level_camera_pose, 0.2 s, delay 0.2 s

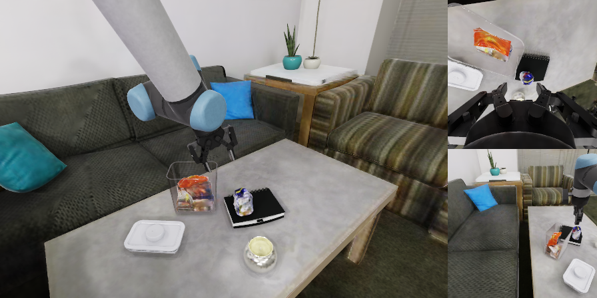R -20 362 587, 29 96 -2, 88 -25 39, 68. Camera 569, -1 47 88, 100 2 0
R495590397529596498588475539068

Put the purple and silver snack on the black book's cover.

R481589403528596499578478558068
